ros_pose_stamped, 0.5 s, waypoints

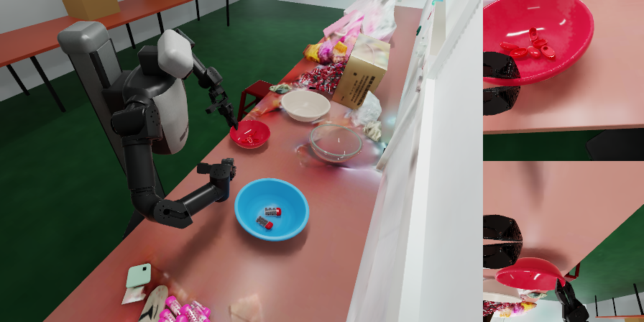R 285 40 101, 6 83 -56, 4 56 83, 0. L 283 380 62, 44 -27 -86, -73 45 -52, 7. Camera 386 -888 1030, -4 71 -70, 100 5 0
right_pose: {position: {x: 0.2853, y: 0.0396, z: 0.1014}, orientation: {x: 0.032, y: 0.882, z: 0.470, w: 0.015}}
right_gripper: {position: 0.0000}
left_pose: {position: {x: 0.2826, y: 0.3798, z: 0.0624}, orientation: {x: -0.469, y: 0.842, z: -0.235, w: 0.130}}
left_gripper: {position: 0.0073}

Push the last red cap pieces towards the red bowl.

right_pose: {position: {x: 0.2853, y: 0.0396, z: 0.1014}, orientation: {x: 0.032, y: 0.882, z: 0.469, w: 0.016}}
left_pose: {position: {x: 0.2852, y: 0.3816, z: 0.0464}, orientation: {x: -0.469, y: 0.842, z: -0.232, w: 0.131}}
left_gripper: {position: 0.0000}
